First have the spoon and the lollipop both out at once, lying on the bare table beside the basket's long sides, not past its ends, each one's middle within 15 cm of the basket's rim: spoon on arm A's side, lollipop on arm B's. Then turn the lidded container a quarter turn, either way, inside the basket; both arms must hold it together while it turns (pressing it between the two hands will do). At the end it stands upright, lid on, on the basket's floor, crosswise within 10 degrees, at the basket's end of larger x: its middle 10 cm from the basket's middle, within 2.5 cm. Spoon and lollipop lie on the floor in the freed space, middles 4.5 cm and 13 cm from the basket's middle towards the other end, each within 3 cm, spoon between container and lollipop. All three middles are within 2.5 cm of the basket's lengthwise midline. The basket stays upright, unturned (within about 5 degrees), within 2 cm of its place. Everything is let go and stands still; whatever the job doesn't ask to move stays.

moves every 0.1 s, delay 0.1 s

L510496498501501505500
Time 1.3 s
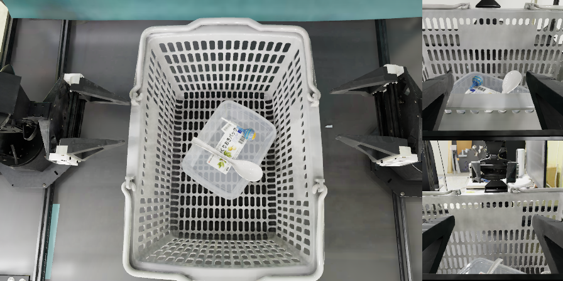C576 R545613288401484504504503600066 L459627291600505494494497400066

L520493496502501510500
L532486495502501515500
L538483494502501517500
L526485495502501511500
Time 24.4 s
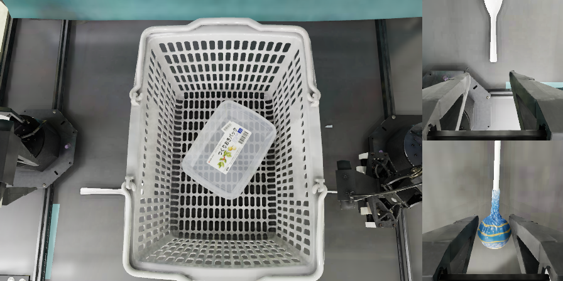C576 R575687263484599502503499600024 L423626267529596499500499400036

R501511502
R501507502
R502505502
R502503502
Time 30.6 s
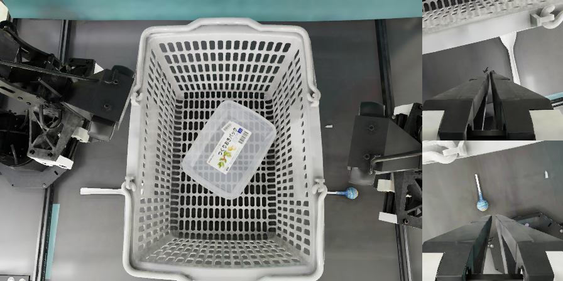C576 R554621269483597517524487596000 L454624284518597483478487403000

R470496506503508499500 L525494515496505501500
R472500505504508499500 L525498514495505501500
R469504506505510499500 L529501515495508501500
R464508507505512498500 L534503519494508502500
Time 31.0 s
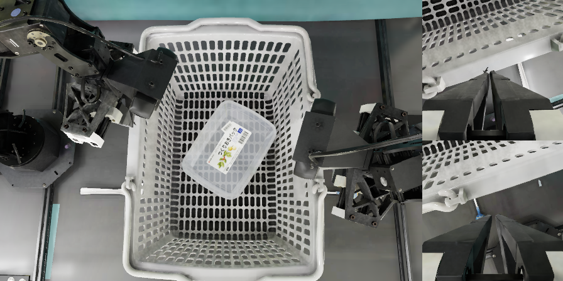C576 R541623271491597524533480592000 L466624290512596476469481407000

R473504506503509499500 L524501514495506501500
R477509506503506499500 L521506512496505501500
R477515505502505498500 L523512511496506502500
R474521505502506497500 L527517514496506503500
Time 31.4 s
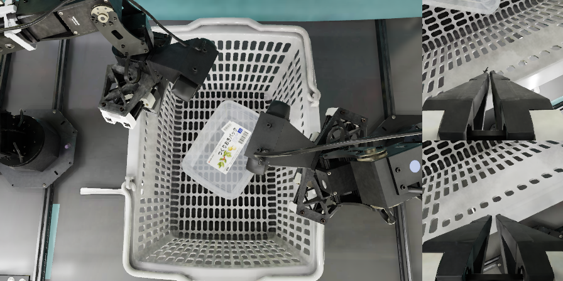C576 R532629273498596529538474589000 L475629295506595471463475411000

R481514504502505499500 L519511512497504502500
R486517503501503499500 L513515508498502502500
R487522502500502499500 L512521507498501503500
R487529503500501497500 L513528507499500504500
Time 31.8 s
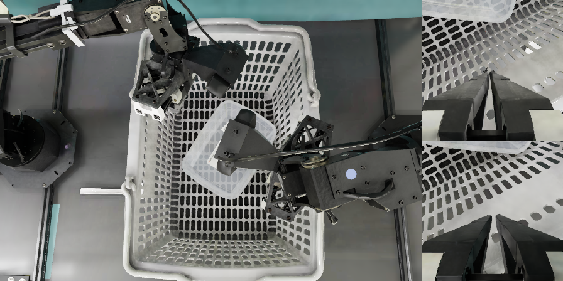C576 R525638274504595530540471587000 L481638298499595468462470413000

R492522503 L509519506
R496523502500501497500 L505520504499500502500
R498528501499501497500 L503526503499500503500
R499532501500501497500 L501532503499500504500
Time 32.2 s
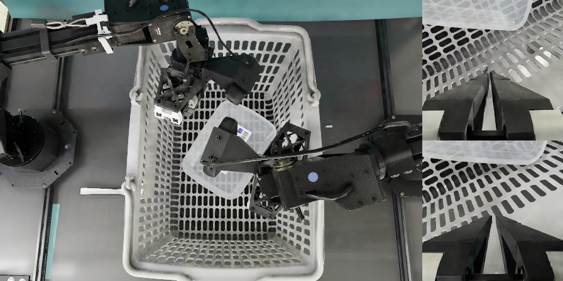C576 R523649275509595530538469587000 L485648300494594468463468413000

R499524501 L500525502
R500519500500501499500 L498521502500500502500
R501516500500501499500 L497518501500500502500
R501515501500501499500 L497516500
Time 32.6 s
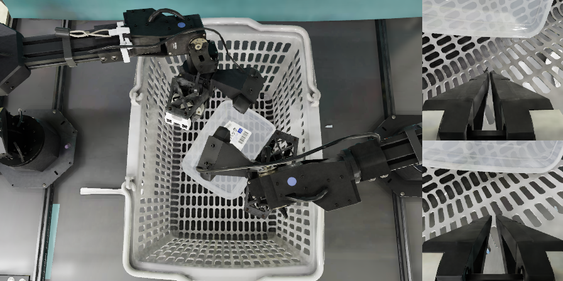C576 R523659275513594530537467587000 L485659301490594468465467412000

R501512501 L497512499499501501500
R501508501500502500500 L497509499
R500505501 L497507499499500501500
R500504501500502500500 L497504500
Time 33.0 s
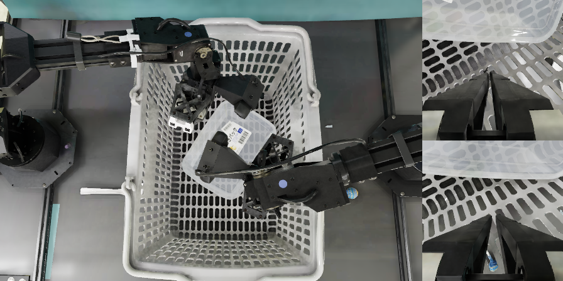C576 R523665275515594530536467587000 L485664301488594468466466413000

R500504501 L497504499
R500503501 L497503499499500500500
R500503501500501500500 L497503500500501501500
L497501499
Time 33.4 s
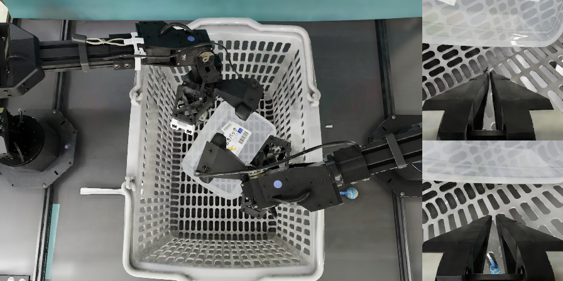C576 R523667275516594530536466587000 L485667301487594468467465412000

R501498501 L497498499
R500495500 L498495498
R500494500 L498494498
R500494501 L498494498
R500494501 L498494498
R500494500 L498494499
R500494500 L499494498
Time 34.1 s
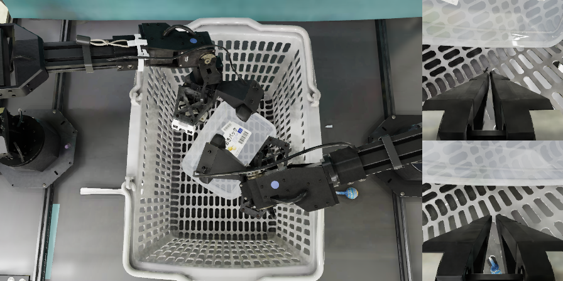C576 R523669275517594530535466587000 L485668301485594468467465412000

R500494500 L499494498
R500494500 L499495499
R500494500 L499494499
R500494500 L499494499
R500494500 L499495499
R500494500 L499496500
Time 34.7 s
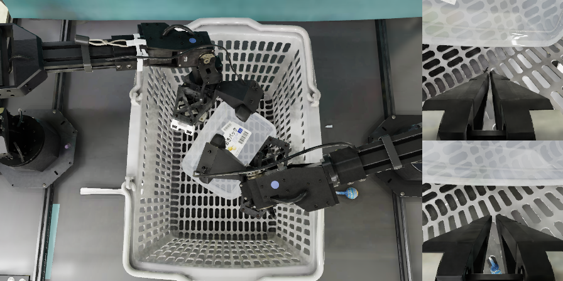C576 R523669275517594530536466587000 L485668301485594468466465413000

R500495500 L500496499
R499495501 L499497500
R500496501 L500496499
R500497500 L500495499
R500497500 L500496500
R500497500 L500496500
R500497501 L500496500
R500497500 L500496500
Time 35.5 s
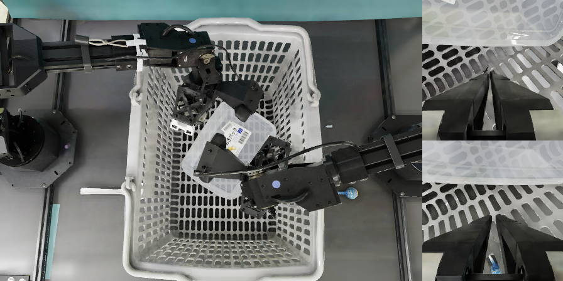C576 R523668275516594530536466587000 L484668301485594468466465413000

L500496499
L500496500
L500496500
L500496499
R500508500 L500503499
R499516500 L500511499
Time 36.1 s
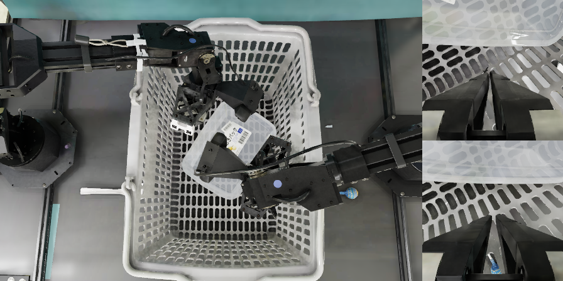C576 R523667275516594530537466587000 L484668301485594468466465413000

R499524500 L500519499
R499530500 L500524499
R499535500 L499529498
R500535500 L499531498
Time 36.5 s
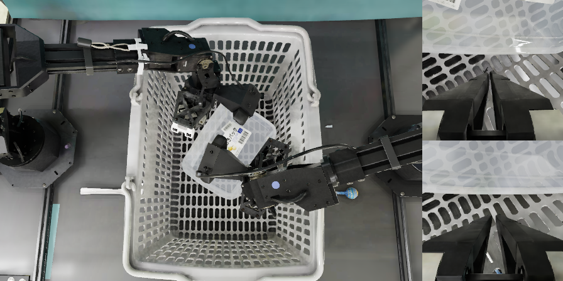C576 R522675275515594529537467587000 L484675301487594468466466413000

R497525502 L502520496
R494512504 L506509493
R486507503503504503500 L505503500500507499500
R478504499504508508500 L504501508502513496500
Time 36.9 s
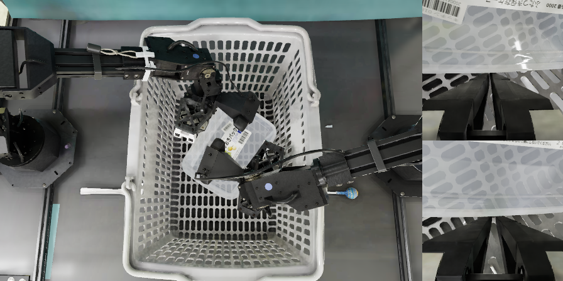C576 R521679276515594530538467586000 L485679300486594468464465413000

R476504495504513509500 L506501515502518496500
R476502493503515507500 L510500516502519496500
R477502494503517505500 L513499515502520497500
R478502495502519503500 L515499512501521498500
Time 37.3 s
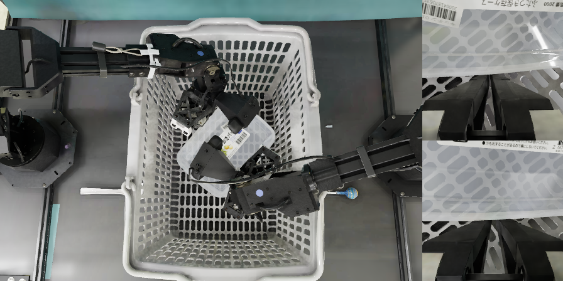C576 R515679274513594531557467575000 L486679305482595474442469425000

R479502496502520502500 L517500510500521499500
R480502498502521501500 L518499508500521499500
R480502500502521501500 L518499507500522499500
R480502502501521501500 L519499506501522498500
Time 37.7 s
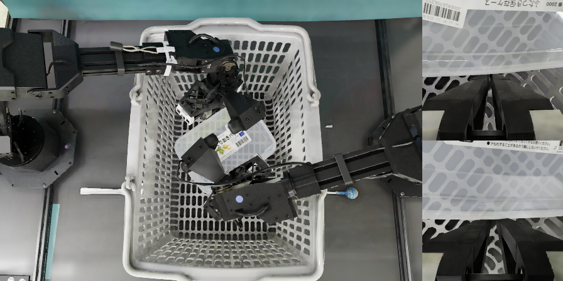C576 R509679271518594530575467557000 L491679310477595479424469443000

R481503504501522501500 L518499503501522499500
R481502505501522501500 L519499502500522499500
R481502507501522500500 L519498500500523499500
R481501508501522500500 L519498499500523499500
